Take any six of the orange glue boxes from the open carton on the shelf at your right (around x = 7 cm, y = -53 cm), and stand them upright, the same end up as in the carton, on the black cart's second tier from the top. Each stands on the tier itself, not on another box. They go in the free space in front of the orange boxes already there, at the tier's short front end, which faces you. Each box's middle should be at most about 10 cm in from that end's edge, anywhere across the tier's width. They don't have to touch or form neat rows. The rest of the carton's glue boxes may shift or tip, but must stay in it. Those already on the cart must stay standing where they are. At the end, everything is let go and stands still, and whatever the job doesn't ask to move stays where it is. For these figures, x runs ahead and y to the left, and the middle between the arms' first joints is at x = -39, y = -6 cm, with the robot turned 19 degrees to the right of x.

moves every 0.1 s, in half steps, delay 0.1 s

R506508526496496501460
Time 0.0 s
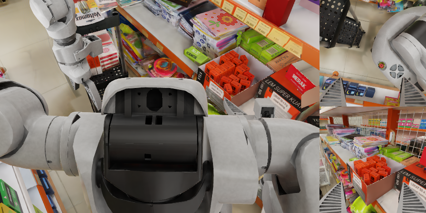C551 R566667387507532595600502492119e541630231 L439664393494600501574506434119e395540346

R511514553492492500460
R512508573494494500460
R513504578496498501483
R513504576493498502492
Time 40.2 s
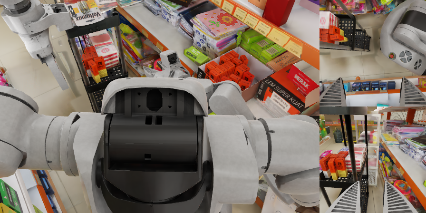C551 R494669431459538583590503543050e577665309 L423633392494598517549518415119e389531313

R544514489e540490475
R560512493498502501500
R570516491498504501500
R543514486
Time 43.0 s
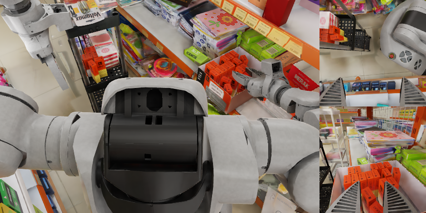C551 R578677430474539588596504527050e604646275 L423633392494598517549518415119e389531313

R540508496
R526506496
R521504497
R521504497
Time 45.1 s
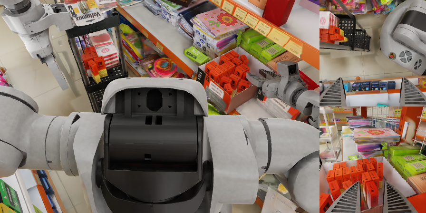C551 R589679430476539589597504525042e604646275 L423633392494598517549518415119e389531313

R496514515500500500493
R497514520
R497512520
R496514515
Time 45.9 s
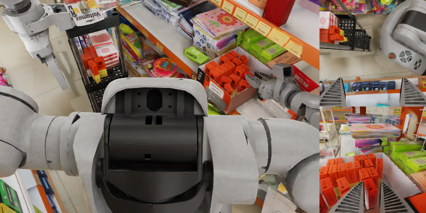C551 R589685433476539589597504524034e604648278 L423633392494598517549518415119e389531313

R495502503502500501477
R495500503502500501477
R496500501499500502491
R496502501
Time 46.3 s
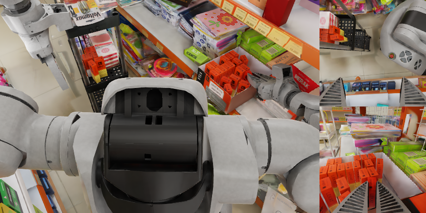C551 R589686434476539589597504524015e603648278 L423633392494598517549518415119e389531313

R496500501
R496500501
R496500501
hold
R498478499
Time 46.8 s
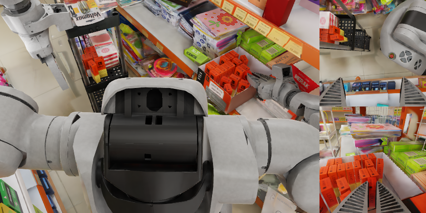C551 R588685434476539589597504524015e604648278 L423633392494598517549518415119e389531313

R500456500
R503430495508500500500
R504426486512500501500
R501426480517500505500
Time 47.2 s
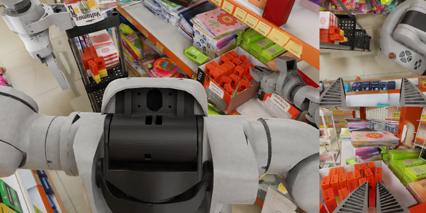C551 R589673434476535591597503524015e604647277 L423633392494598517549518415119e389531313

R500422475523500508500
R503428474523500508500
R506434477521500506500
R506462485512500501500
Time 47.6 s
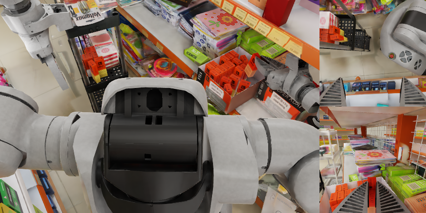C551 R589658430474519595597505525015e600648270 L423633392494598517549518415119e389531313

R504488493
R503498497
hold
hold
hold
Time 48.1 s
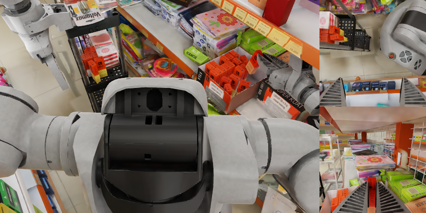C551 R590657429475517595597505525015e599648268 L423633392494598517549518415119e389531313

hold
hold
hold
R469498500
R440498501
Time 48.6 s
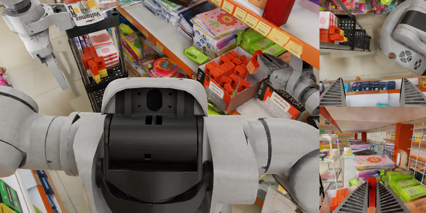C551 R588655429475517595597504525015e598648268 L423633392494598517549518415119e389531313

R423504501
R428504500
R425502501
R454502502
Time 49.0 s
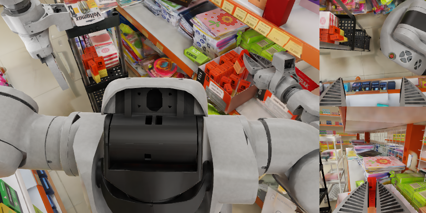C551 R573656429475517595597504525015e596650267 L423633392494598517549518415119e389531313

R454498502
R439500503
R425496503
R456496503
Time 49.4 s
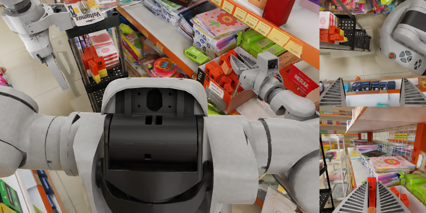C551 R561656429475517595597505525015e595651268 L423633392494598517549518415119e389531313

R456496503
R439500505
R425496503
R455494505e483516516
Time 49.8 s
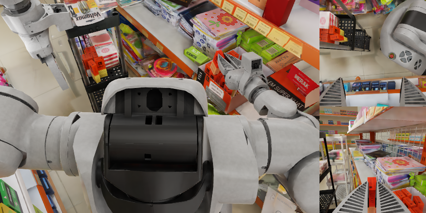C551 R549656429475518595597505525015e593654270 L423633392494598517549518415119e389531313

R455494505e483518518
R439500503
R427496504
R455494505
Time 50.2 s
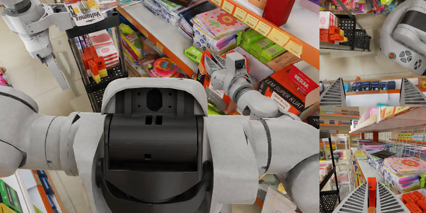C551 R538656429474518595597505525015e589657274 L423633392494598517549518415119e389531313

R457496505496500499500
R441506503494500498500
R425504503494500498500
R455498505
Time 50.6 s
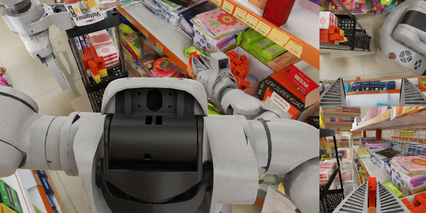C551 R526658429474522594597505525015e585661280 L423633392494598517549518415119e389531313

R459496508499500498500
R441508505495500497500
R428506506492500498500e439528552
R457496507e455518536
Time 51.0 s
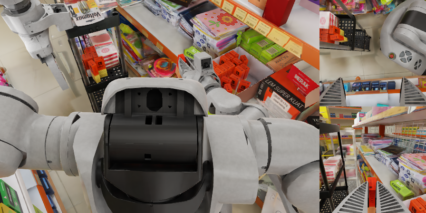C551 R515660429475526593597505525015e578665287 L423633392494598517549518415119e389531313

R455496507498502499500
R439508503495502497500
R428506506495500497500
R459498508
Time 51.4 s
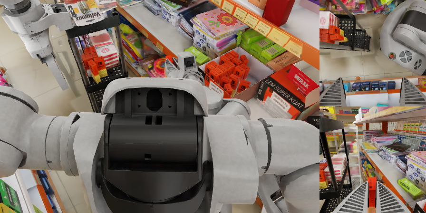C551 R503660429475529592597505524015e568668294 L423633392494598517549518415119e389531313

R457500507498500499500
R439508503495500497500
R427506504494500498500
R453500504
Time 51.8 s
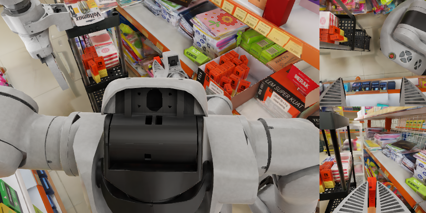C551 R492662430475532592597505524015e559669299 L423633392494598517549518415119e389531313

R453502504499500498500
R439506503497500497500
R427504504494500498500e422492513
R453500504e439492503
